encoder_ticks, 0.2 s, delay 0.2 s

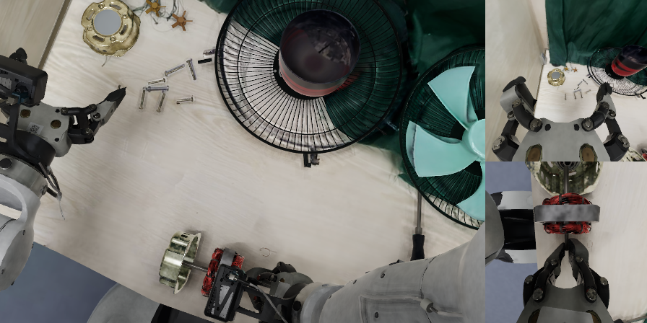R joints 22 -97 -78 -120 10 18 -23, 198 -27 36, 0 54 -84, 100 1 0, 6. L joints 118 -80 -94 -132 79 2 -23, 388 280 205, 95 -1 -31, -1 -100 0, 120. Camera 236 4 926, 15 5 -99, 32 -95 0
2300,947,1158,678,2164,2253,1790,6,3395,1134,983,550,2946,2075,1787,120

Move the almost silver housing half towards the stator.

2303,957,1141,671,2151,2253,1779,23,3241,1142,1004,684,2960,2094,1667,106
